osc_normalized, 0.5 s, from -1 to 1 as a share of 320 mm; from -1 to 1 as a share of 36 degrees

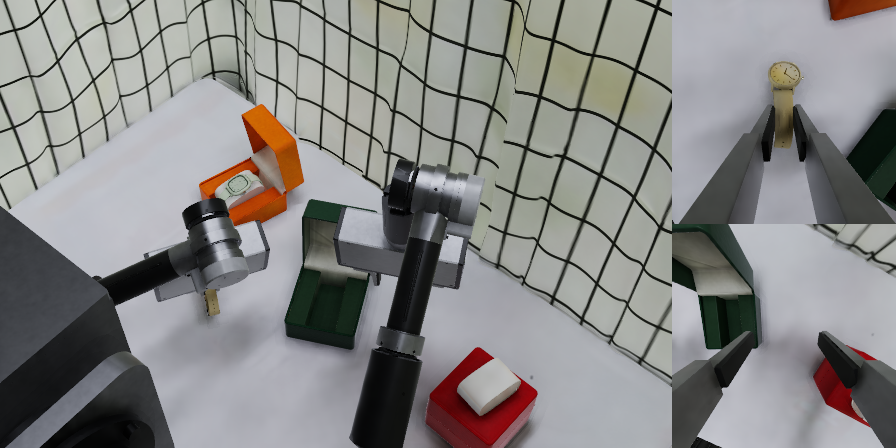R 509 -99 146, 24 11 -96, 43 -90 0, 56. L 377 140 65, 16 30 -94, 87 -49 0, 14. Camera -55 -454 1092, 48 40 -78, 64 -77 0

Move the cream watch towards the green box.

[0.000, 0.000, 0.000, 0.000, 0.000, 0.000, -0.37, -0.005, 0.004, -0.051, 0.002, -0.003, -0.002, 1.00]
